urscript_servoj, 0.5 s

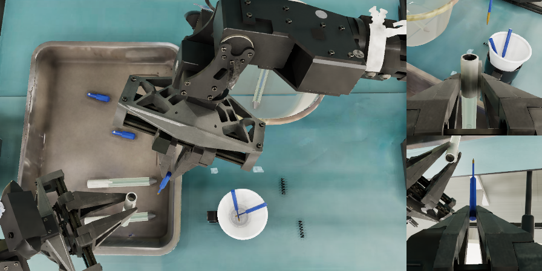R joints -2 17 -28 22 84 102, -59 35 301, -36 29 -88, -27 -94 -20, 5. L joints -45 -3 49 90 63 -139, -89 105 177, 41 -85 -33, -88 -46 11, 17. Camera -157 -4 812, 26 0 -97, 1 -100 0
servoj([-0.0436, 0.2937, -0.4883, 0.3780, 1.4688, 1.7851]) # right
rq_move(235) # right
servoj([-0.7846, -0.0541, 0.8595, 1.5703, 1.0938, -2.4245]) # left
rq_move(192) # left

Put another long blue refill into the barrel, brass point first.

servoj([-0.1201, 0.3869, -0.6100, 0.5193, 1.5089, 1.7850]) # right
rq_move(255) # right
rq_move(255) # left
